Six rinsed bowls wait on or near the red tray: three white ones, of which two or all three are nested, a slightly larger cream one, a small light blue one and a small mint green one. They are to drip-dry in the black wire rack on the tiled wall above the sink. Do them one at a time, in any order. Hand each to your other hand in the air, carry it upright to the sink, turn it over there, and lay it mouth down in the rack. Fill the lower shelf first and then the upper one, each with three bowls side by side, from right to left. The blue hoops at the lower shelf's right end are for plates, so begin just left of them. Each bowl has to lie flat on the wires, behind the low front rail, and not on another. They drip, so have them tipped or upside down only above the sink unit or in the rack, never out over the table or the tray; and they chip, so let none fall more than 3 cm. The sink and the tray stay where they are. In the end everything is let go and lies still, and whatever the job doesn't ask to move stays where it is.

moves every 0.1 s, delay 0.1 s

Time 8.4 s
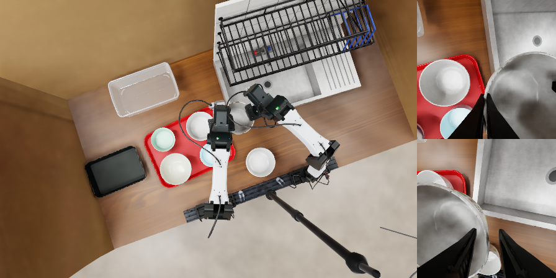C586 R548776296479597510590515540034 L517775288509590542598485513005

R502496499
hold
R501502500
hold
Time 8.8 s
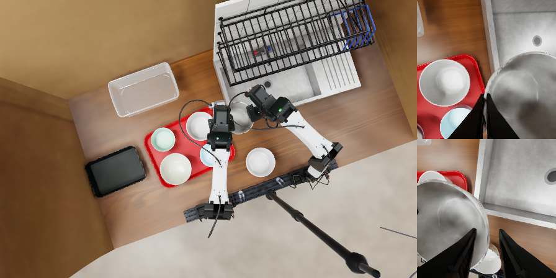C586 R549775296478597511590516540034 L517775288509590542598485513005

hold
R500500501500500500466
R500500501500500500466
R500500501500500500489
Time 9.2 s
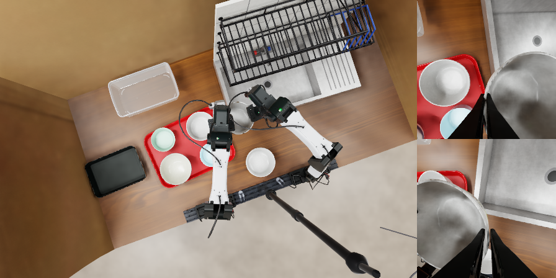C586 R548775296478597511591516539005 L517775288509591542598484514005

R500500501500499499495
R500500500500499499495
R500500501500499500495
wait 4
L500500500500500500527
L500500500500500500528
L500500500500500500518
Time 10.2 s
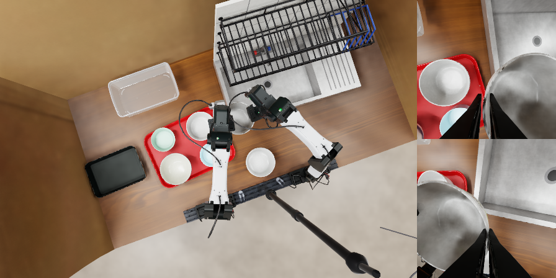C586 R549775295478597510590516541004 L517775288509590542598484514031

R498500501
hold
hold
L499491497
L499481495
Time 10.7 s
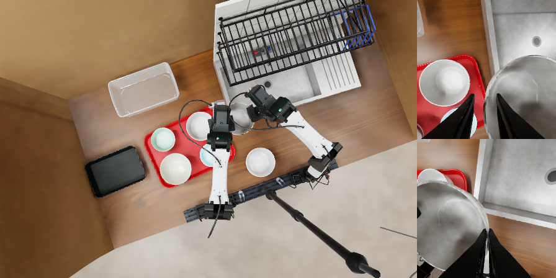C586 R549775295478597510590516541004 L517775288509591541598484514031

L487467489
L476460484
R506497508502500499495 L481482470501504500500
R512494515504499498495 L492503459503508499500
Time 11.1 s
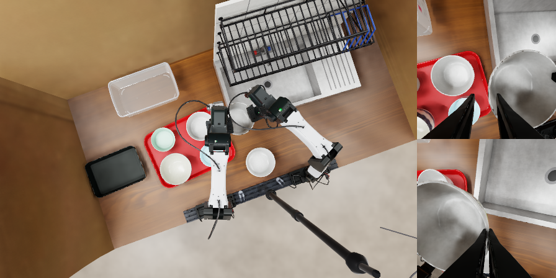C586 R549774295478597510590516541004 L512766283507591540598486514031

R528488530510497495496 L520526448502513499500
R543484542514495492496 L539539448501515498500
R556473545524491487495 L550546449499516498500
R562461543532487483496 L553549449498515498500
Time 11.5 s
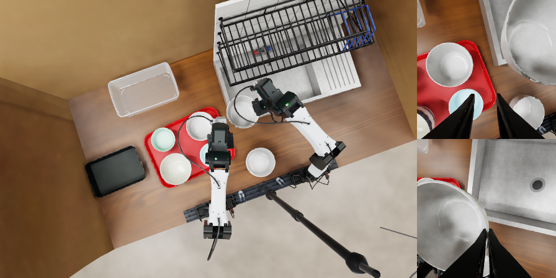C586 R558771307481596519590510542004 L522776268513590541599486498031

R561450528538484480496 L551548449498513498500
R563445514540484476496 L548548449499512498500
R562449506541485473496 L541544454499509499500
R562456504540487471496 L534541458498506500500
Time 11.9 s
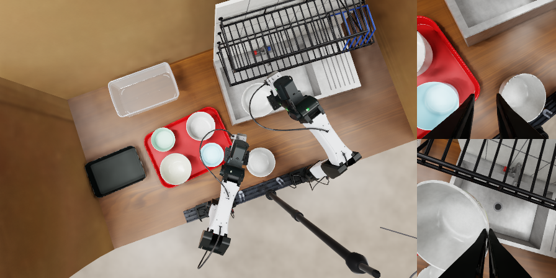C586 R571754316485581557582479553004 L541792252524590537596484477031

R564463501539489470496 L522531469498502501500
R565466499538490469496 L512523478499500501500
R564470496536491468496 L502513489
R561473494535491467496 L497507494500496500500
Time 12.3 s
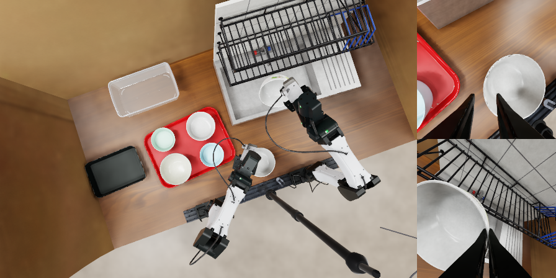C586 R587739319488548587570442542004 L549800244525591534594484471031

R558479492534491467496 L495505496500496500500
R553485491533490467496 L496504497500497500500
R547490491532488468496 L496504496
R539493492531486468496 L496504497
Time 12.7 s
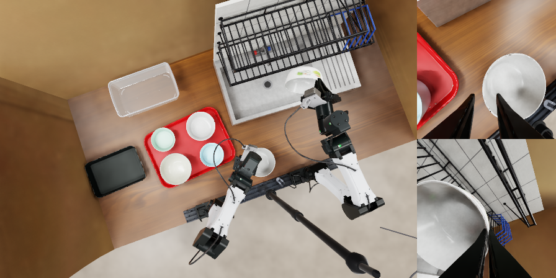C586 R609726319492506599552415510004 L548800244525591534595484473031

R532498496531484469496 L497503497
R525502499530482470496 L498502498
R515513514529481471496
R508526530526480473496
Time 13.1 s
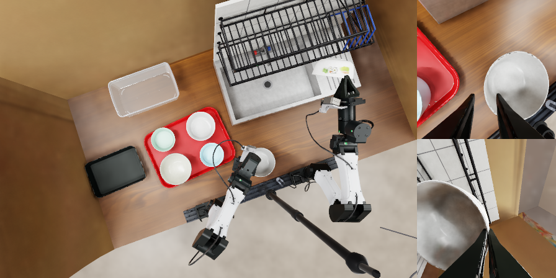C586 R625714319480462590527409468004 L548801243524591535595484474031

R499543547516483478496
R495549556508487484496
R488533553504492490496
R487516546505497495496
